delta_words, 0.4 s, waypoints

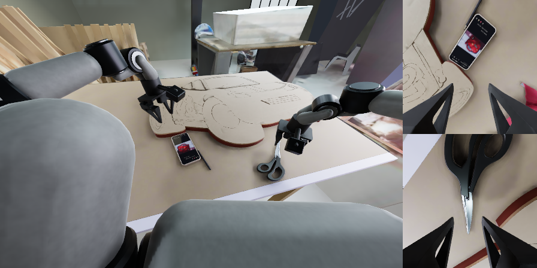R 325 392 319, -1 100 0, -88 -1 48, 47. L -131 293 377, 18 98 -10, -49 0 -87, 59. Base. Camera 442, 1 72 69, 100 -1 0

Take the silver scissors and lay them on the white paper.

R down 39 away 6 ccw 2 open 1 L right 0 tipaway 0 open 1 B500500500
